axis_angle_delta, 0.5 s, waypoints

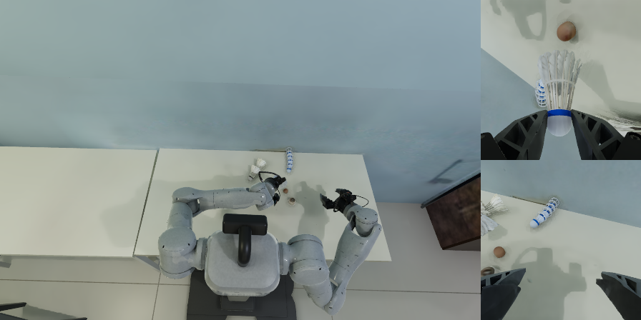R 362 -415 133, 76 28 -58, 36 -93 2, 79. L 441 -162 108, 68 -36 -64, -14 79 -59, 22. Camera -156 17 1245, 52 1 -85, 5 -100 2

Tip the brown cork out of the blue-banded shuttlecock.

left position: 2.8 0.3 0.0; rotation: 0.79 -0.24 -0.57 11.1; gripper: 1.0
